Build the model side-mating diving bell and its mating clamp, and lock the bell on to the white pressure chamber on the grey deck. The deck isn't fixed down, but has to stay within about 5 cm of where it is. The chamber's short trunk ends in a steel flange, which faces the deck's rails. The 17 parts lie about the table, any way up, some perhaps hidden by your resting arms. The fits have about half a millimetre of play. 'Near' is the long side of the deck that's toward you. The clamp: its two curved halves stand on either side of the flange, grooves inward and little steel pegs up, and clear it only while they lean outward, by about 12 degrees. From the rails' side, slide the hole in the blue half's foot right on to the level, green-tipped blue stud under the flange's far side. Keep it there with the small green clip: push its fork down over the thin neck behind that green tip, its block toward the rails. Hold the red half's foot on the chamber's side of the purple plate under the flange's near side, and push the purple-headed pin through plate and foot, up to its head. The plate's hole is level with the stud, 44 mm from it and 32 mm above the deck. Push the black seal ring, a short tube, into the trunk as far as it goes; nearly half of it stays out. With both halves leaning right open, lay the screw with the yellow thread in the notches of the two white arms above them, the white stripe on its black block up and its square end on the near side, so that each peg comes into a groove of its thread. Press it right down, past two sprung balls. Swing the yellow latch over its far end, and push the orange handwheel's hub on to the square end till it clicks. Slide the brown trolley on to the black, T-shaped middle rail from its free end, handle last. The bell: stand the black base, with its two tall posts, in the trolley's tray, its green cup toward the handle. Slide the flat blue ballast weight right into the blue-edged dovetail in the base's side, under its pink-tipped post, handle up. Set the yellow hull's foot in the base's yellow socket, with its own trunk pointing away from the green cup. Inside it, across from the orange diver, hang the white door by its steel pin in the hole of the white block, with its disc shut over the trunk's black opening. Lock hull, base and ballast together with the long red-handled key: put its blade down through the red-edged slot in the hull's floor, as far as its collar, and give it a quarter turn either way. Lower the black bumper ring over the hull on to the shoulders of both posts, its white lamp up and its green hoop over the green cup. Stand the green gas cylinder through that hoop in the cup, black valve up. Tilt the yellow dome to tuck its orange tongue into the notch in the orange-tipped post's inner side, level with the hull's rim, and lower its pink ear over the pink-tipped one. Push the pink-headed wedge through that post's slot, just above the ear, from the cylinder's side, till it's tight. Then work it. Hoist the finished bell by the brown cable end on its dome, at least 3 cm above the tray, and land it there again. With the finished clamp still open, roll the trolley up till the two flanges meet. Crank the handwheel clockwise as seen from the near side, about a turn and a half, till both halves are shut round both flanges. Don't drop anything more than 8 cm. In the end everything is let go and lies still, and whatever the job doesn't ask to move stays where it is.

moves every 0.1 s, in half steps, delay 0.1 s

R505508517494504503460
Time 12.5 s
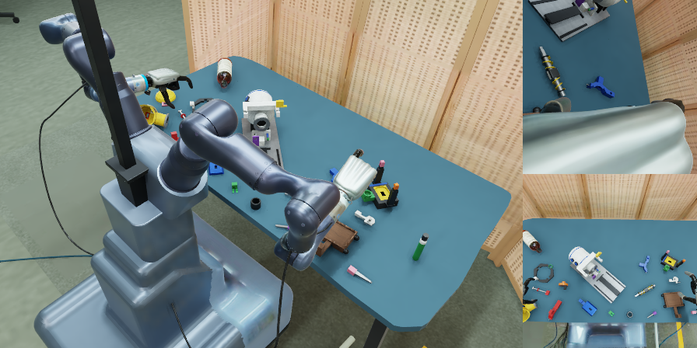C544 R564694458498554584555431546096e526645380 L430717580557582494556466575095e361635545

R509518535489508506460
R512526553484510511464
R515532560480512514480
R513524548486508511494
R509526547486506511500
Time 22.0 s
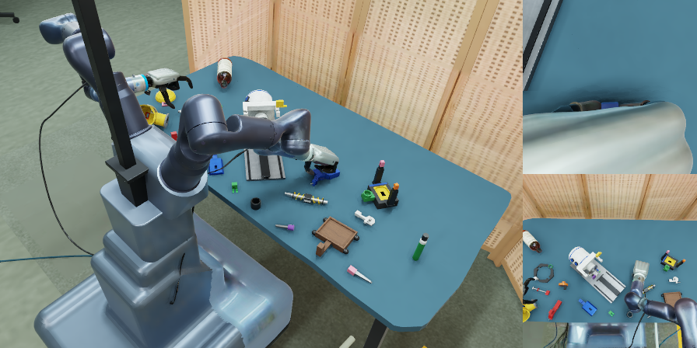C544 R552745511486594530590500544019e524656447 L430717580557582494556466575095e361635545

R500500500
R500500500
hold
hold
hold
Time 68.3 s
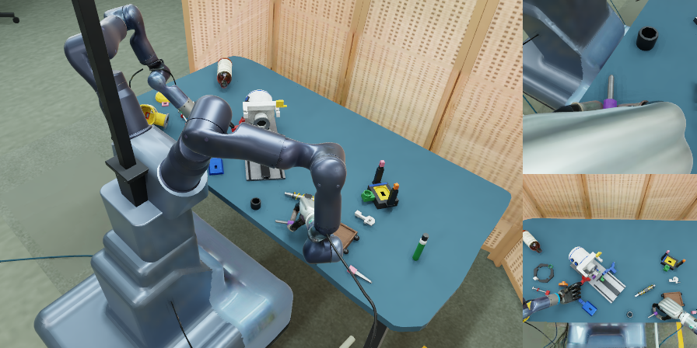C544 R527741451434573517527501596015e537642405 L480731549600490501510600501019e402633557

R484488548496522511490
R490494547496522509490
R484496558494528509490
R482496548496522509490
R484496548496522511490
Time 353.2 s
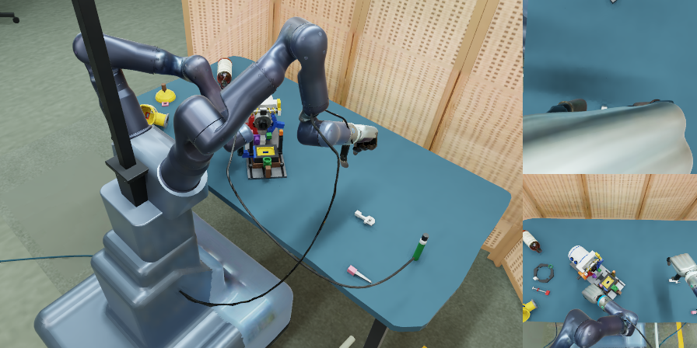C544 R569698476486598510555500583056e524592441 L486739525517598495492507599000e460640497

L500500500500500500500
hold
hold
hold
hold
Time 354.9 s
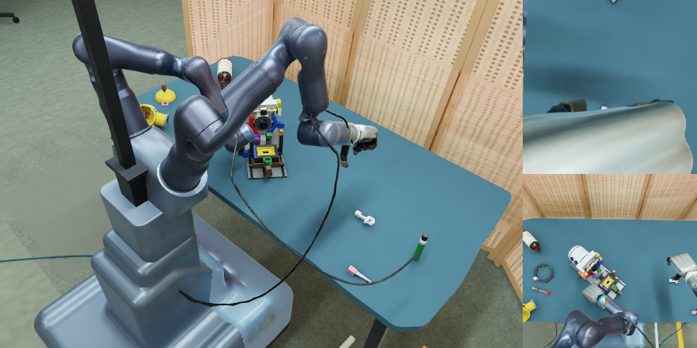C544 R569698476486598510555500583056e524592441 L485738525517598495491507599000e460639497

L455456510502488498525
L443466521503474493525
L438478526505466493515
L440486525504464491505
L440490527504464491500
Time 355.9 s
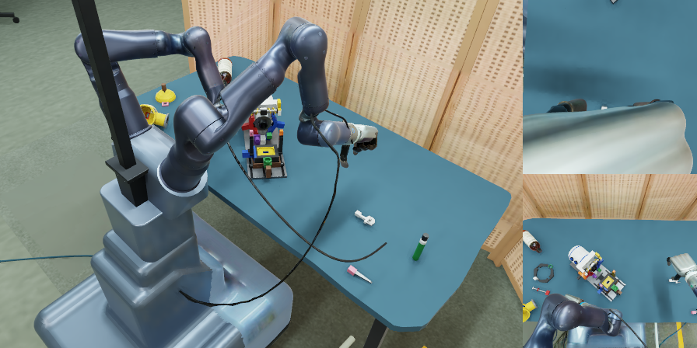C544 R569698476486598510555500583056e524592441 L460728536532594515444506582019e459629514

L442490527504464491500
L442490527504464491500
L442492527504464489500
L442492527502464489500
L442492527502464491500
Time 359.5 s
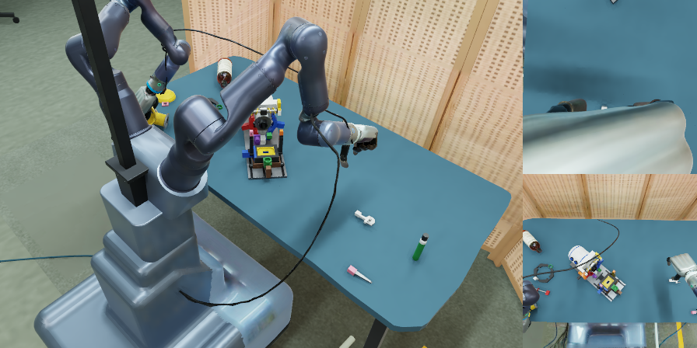C544 R569698476486598510555500583057e524592441 L403726572508573568414540467020e409617556

L499512506
L501508504
L501508506
L501510506
L499510506
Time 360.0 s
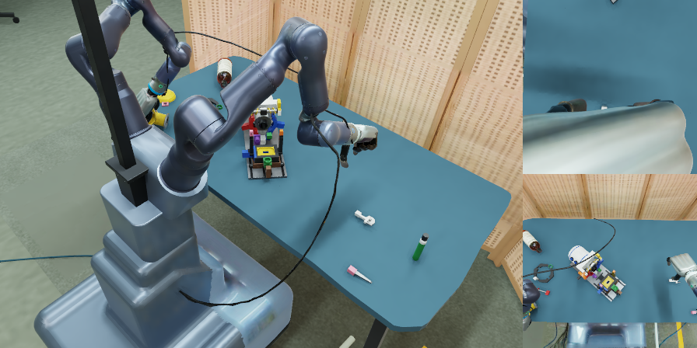C544 R569698476486598510555500583057e524592441 L403728574508573568414540467020e409620556

L501508504
L501508506
L501508506
L498506502498502500478
L498502500498502500478
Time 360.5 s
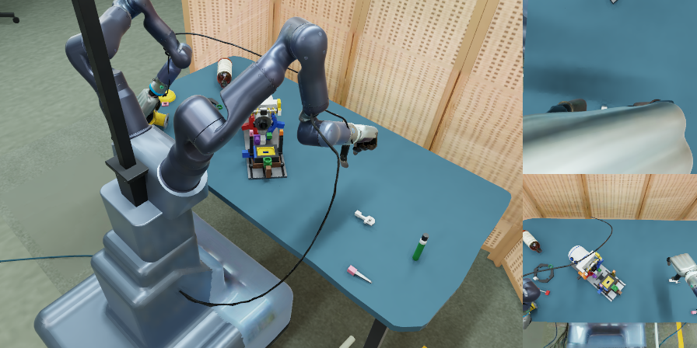C544 R569698476486598510555500583057e524592441 L403730575508573568414540468007e410621557

hold
hold
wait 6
L500476498
L501452496500498498500
L520448478502486489500
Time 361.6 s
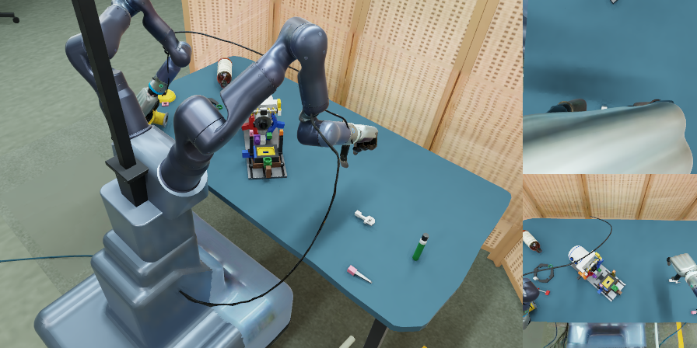C544 R569698476486598510555500583057e524592441 L403726575509573567414540468005e409619556

L537460460503476483500
L533478467499484486499
L533480467499484486499
L539474458501476482499
L534482465499482484499
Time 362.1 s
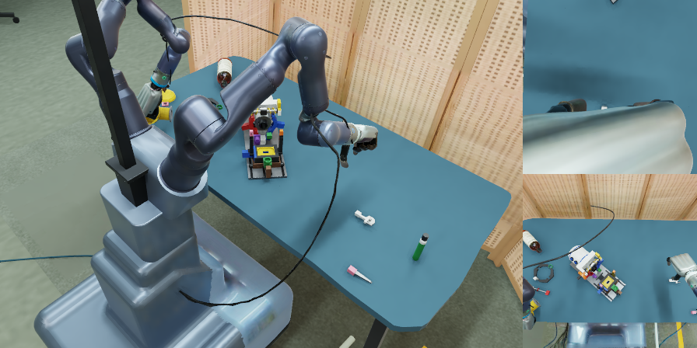C544 R569698476486598510555500583057e524592441 L411719565505571570429552452005e405610555

L535482467499482484499
L541476456500476480499
L532482466499482484499
L533482467499482486499e483490497
L541478458501474482499
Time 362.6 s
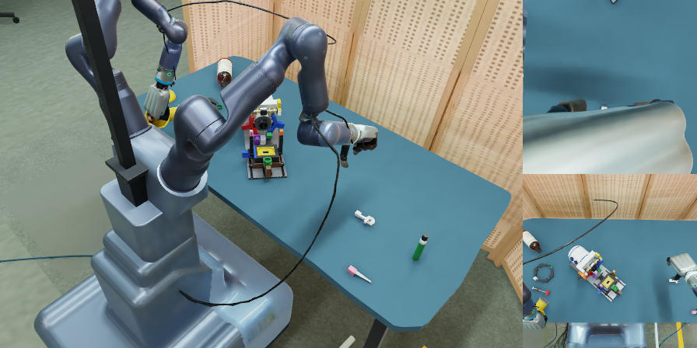C544 R569698476486598510555500583057e524592441 L419715558503570571445560443005e402604554

L534484465499484484499
L533482469497484484499
L542476462499476482499
L537482471499482486499
L538480473497484484499
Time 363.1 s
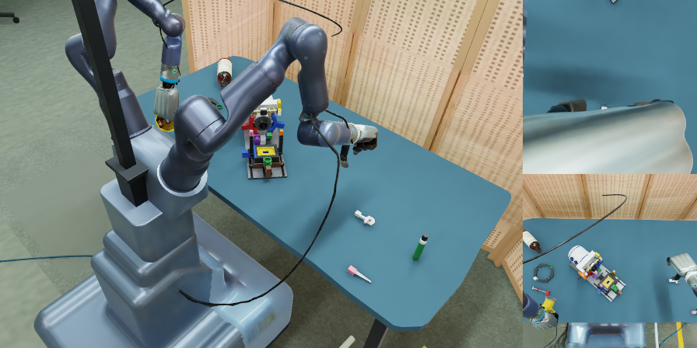C544 R569698476486598510555500583057e524592441 L429710549499570571468567433005e398600553

L546474465496476480499
L537480471497482484499
L540480472497484484499
L549474467496476480499
L542478474497484484499
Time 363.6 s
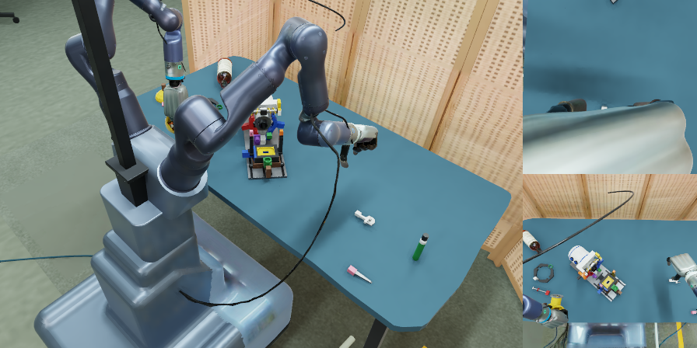C544 R569698476486598510555500583057e524592441 L438705542496572569489568428005e397597551

L540478476497484484499
L549472470496476480499
L542478476497484484499
L543478478497484484499
L552472472494476481499
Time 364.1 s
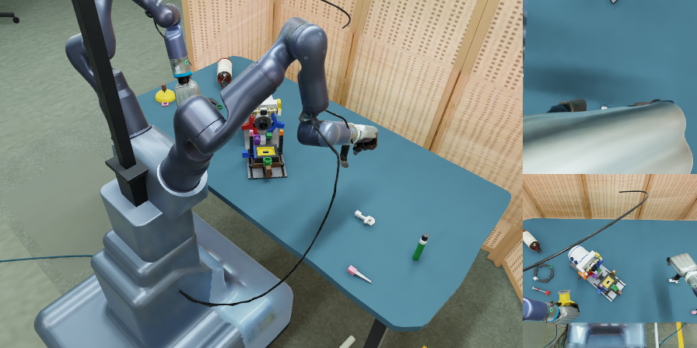C544 R569698476486598510555500583057e524592441 L449699536494575566512566426005e396593549

L545476479497486484499e499496496
L545478481495486485499e500498498
L552476476492478481499
L545478481495484483499
L546482485495486483499
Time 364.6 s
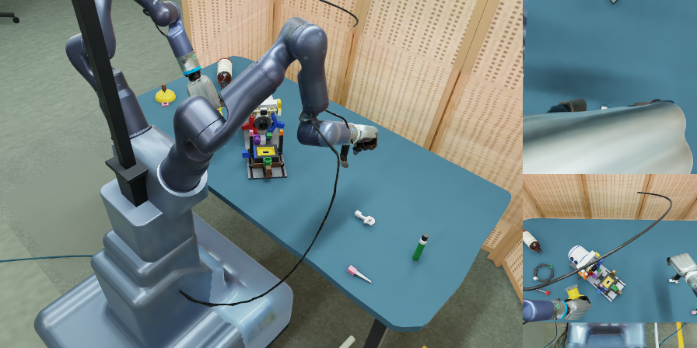C544 R569698476486598510555500583057e524592441 L461693530493579561536559427005e397591548

L556480483490478481499
L548482487493488483499
L547486491491488483499
L559488491486480480499
L550488493491488483499
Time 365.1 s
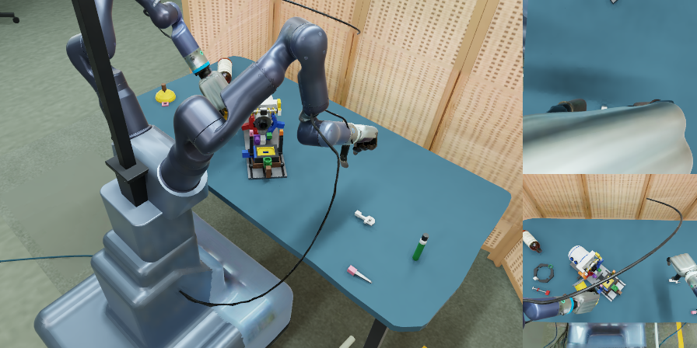C544 R569698476486598510555500583057e524592441 L474689527496586551558543431005e399590548

L549494499487490484499
L562500503480484481499
L547498501485488484499
L544506506483492485499e484570534
L557512514474490482499
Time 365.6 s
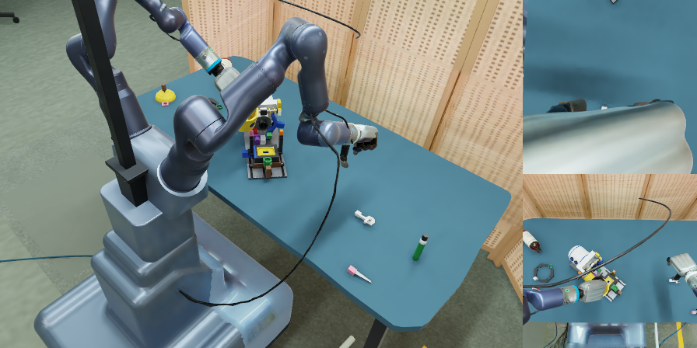C544 R569698476486598510555500583057e524592441 L486689528503591541568528433005e401597551

L541508511481492487499
L536518506479490488499
L551528513477490484499
L543526512477490488499
L522540500484494493499
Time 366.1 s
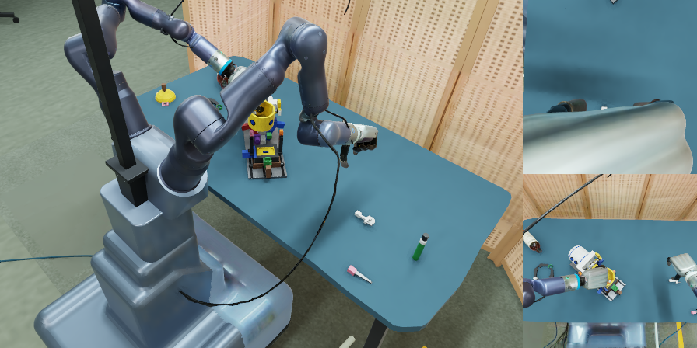C544 R569698476486598510555500583057e524592441 L498694532514596526576507435005e396622557

L514560497491498496499
L510568498493498497499
L506540497
L501532496
L502534500
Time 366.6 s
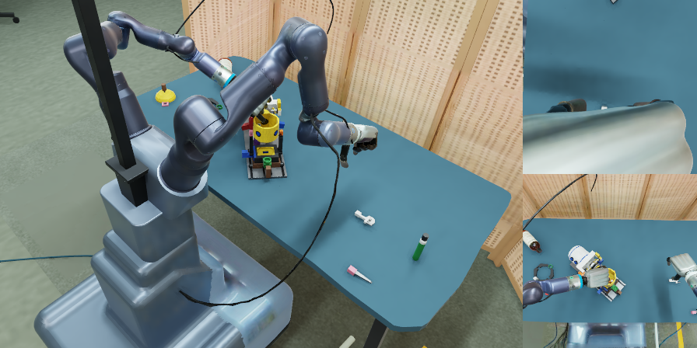C544 R569698476486598510555500583057e524592441 L501707533517596521577500437005e395641555

L499534496
L501526496
L502520498
L500516498
L502512498
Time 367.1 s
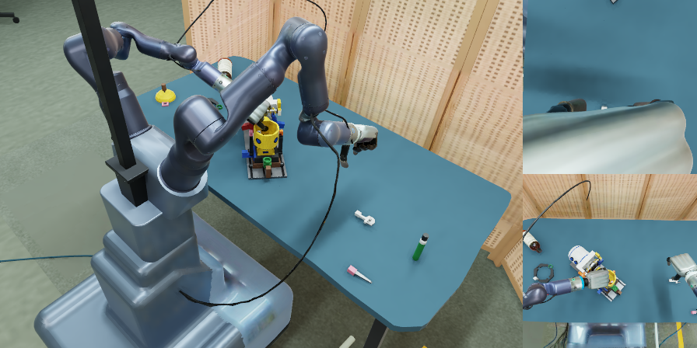C544 R569698476486598510555500583057e524592441 L501714533516596521577500437005e395647553

L502512498
L502510498
L502512498
L502512500
L500506498
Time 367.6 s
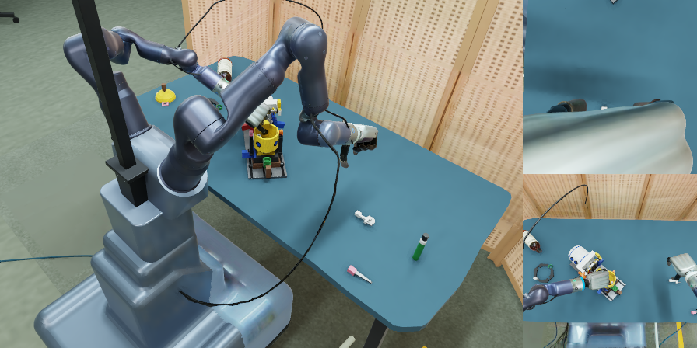C544 R569698476486598510555500583057e524592441 L501717533516596521577501437005e395650552

hold
hold
L502498498
L502498498
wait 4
L500500502498502498499
L501500504494502499499
L501504504490502500499
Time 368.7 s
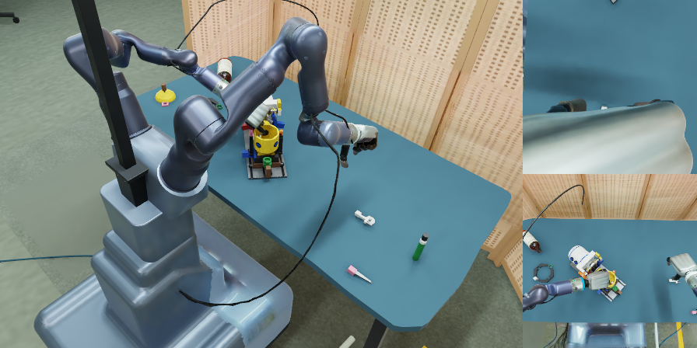C544 R569698476486598510555500583057e524592441 L501717533517597520577499436005e395652551

L503502504491504498499
L500504500494502499499
L500506498
L500508498
L498508500
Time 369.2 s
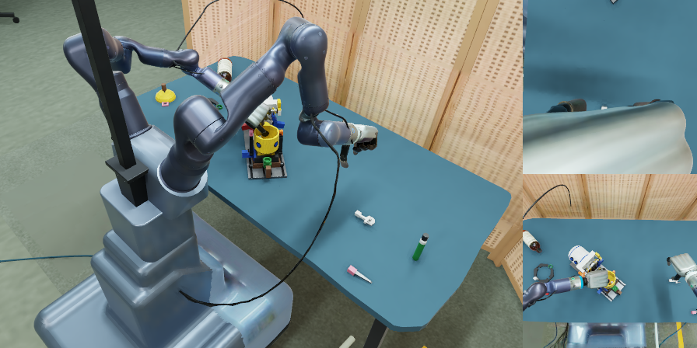C544 R569698476486598510555500583057e524592441 L501719533518597515576496435005e395656549

L498506500
L500504500
L500504500
L500506500
L500506500
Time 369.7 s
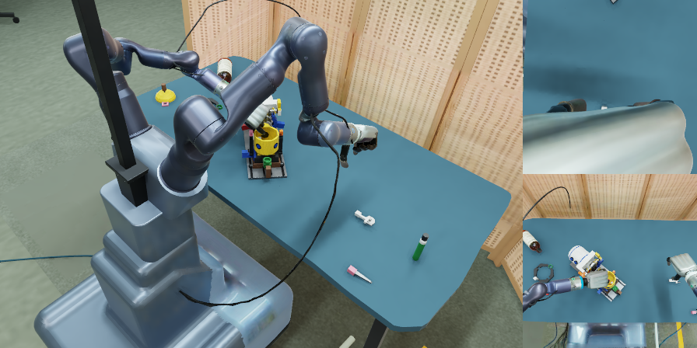C544 R569698476486598510555500583057e524592441 L501720533518597515576496435005e395657549

L500506502
L498508500
L500500500
hold
hold
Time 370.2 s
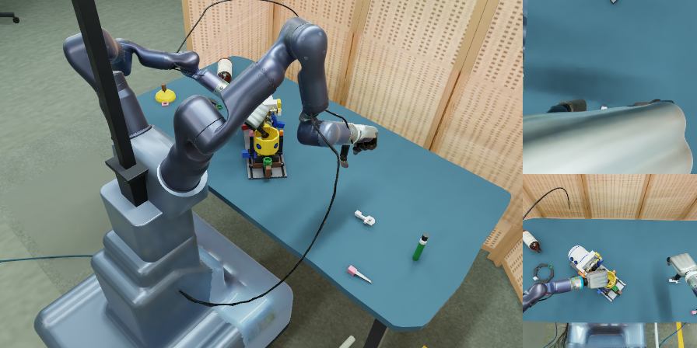C544 R569698476486598510555500583057e524592441 L501720533518597514576495435005e395657549

hold
hold
L500504500
L500506500
L500506500
L500500500
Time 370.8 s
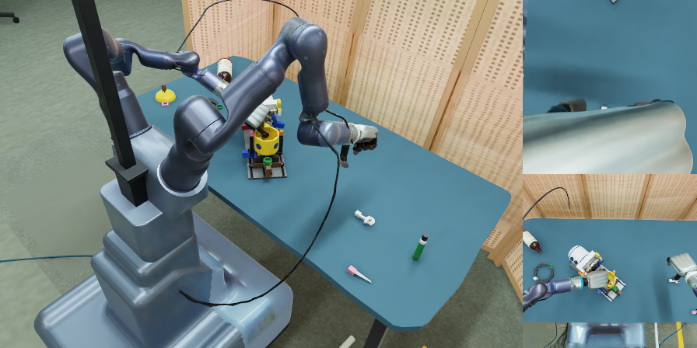C544 R569698476486598510555500583057e524592441 L502720533518597515575496435005e395657549

hold
hold
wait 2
L500502500
L500504500
L502504500
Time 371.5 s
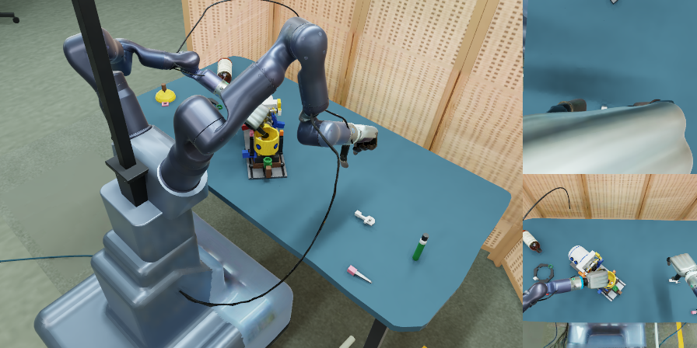C544 R569698476486598510555500583057e524592441 L501720533518597515576496435005e395657549

L500506500
L500506500
L500500500
hold
hold
